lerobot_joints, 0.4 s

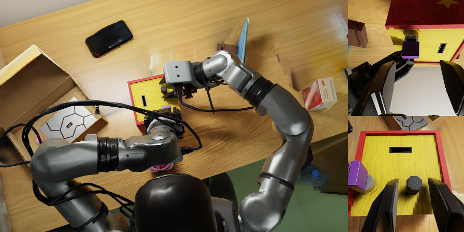R joints -91 -50 80 19 65 11 57, 319 -2 144, -4 80 -60, 100 4 -1, 29. L joints -130 47 -94 -36 3 14 -74, 255 10 186, 53 -5 -84, -2 100 -7, 46. Camera 97 10 942, 19 -3 -98, -15 -99 0
{"right_j1.pos": -90.7, "right_j2.pos": -50.4, "right_j3.pos": 80.2, "right_j4.pos": 19.0, "right_j5.pos": 64.7, "right_j6.pos": 10.6, "right_j7.pos": 56.6, "right_grip.pos": 35, "left_j1.pos": -129.7, "left_j2.pos": 46.5, "left_j3.pos": -93.6, "left_j4.pos": -35.9, "left_j5.pos": 3.1, "left_j6.pos": 13.8, "left_j7.pos": -74.3, "left_grip.pos": 56}

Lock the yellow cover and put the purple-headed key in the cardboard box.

{"right_j1.pos": -90.7, "right_j2.pos": -50.4, "right_j3.pos": 80.2, "right_j4.pos": 19.0, "right_j5.pos": 64.7, "right_j6.pos": 10.6, "right_j7.pos": 56.6, "right_grip.pos": 36, "left_j1.pos": -133.2, "left_j2.pos": 42.4, "left_j3.pos": -99.5, "left_j4.pos": -35.5, "left_j5.pos": 6.1, "left_j6.pos": 16.0, "left_j7.pos": -71.7, "left_grip.pos": 56}
